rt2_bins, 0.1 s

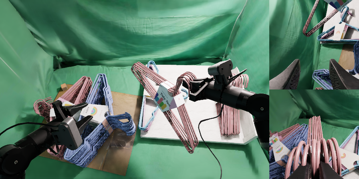R 343 -128 415, 60 70 -39, 60 -72 -36, 9. L 233 201 426, 73 -56 -39, -57 -18 -80, 40. Camera 2 3 910, 54 8 -84, 3 -100 -8

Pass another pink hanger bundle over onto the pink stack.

0 120 136 132 133 127 137 255 124 123 132 131 124 120 153
